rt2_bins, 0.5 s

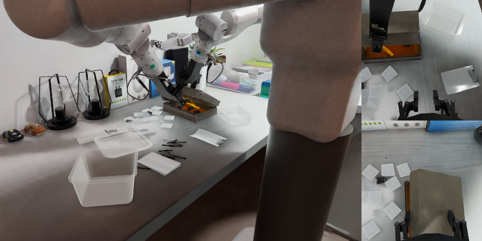R 453 -92 97, 47 -9 -88, -5 -100 7, 69. L 362 61 97, -3 -57 -82, -100 5 0, 27. Camera -161 605 361, 62 -68 -39, -73 -68 0

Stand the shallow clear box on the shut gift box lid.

0 129 132 122 126 127 128 0 128 150 134 128 128 128 153
